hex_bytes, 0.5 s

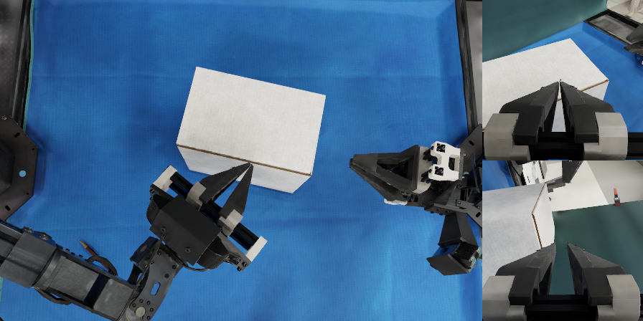R 179 567 114, -98 -1 22, 4 -99 11, 11. L 17 546 98, 61 24 76, 78 1 -62, 0. Camera 789, 2 98 20, 100 -2 0

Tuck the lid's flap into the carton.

800800800800800800D547F78008028047FF805FFF
